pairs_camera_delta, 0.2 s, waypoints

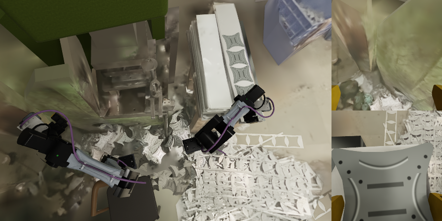R 474 4 985, 62 22 76, 4 95 -31, 83. L -507 60 751, -63 -40 66, 69 -69 23, 93. Camera 1748, 0 -31 -95

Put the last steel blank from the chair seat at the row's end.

R: position x=+0 y=+1 z=+0 rotation rx=+0.5 ry=+0.5 rz=-0.2 grip=-11 | L: position x=+0 y=+0 z=+0 rotation rx=+0.1 ry=+0.0 rz=+0.1
